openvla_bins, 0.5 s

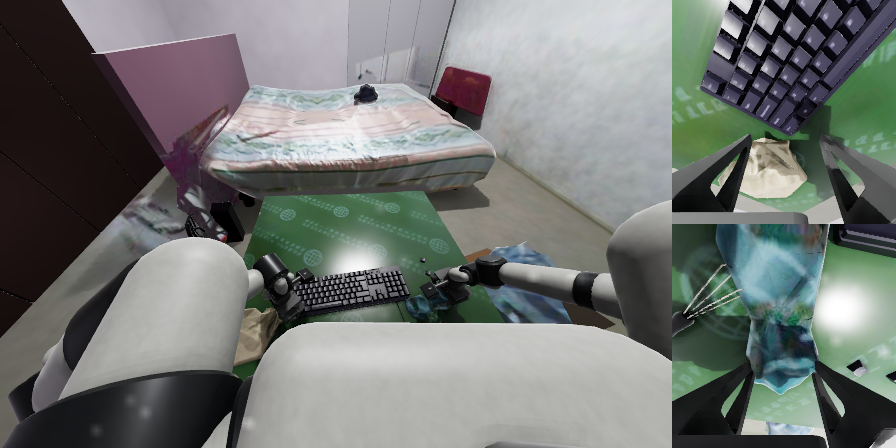R 376 250 706, 2 70 71, -31 -67 67, 65. L -156 270 648, 3 70 72, 70 50 -51, 83. Base. Camera 695, -1 -71 -71

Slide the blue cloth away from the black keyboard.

147 122 132 128 129 128 175 128 128 128 128 128 128 239 128 128 128
